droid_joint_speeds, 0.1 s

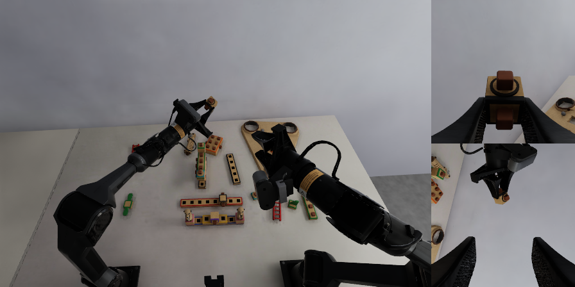R joints 71 54 -76 -47 64 -51, 210 -135 480, 82 46 -33, 26 21 94, 49. L joints -28 105 -80 40 -24 -18, 470 -11 368, 73 -68 0, -64 -68 -36, 31. Camera -96 -35 887, 62 0 -79, -3 -100 -3

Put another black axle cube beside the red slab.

[0.00, 0.00, 0.00, 0.00, 0.00, 0.01, 0.51, -0.01, -0.02, 0.01, 0.05, -0.06, 0.04, 1.00]
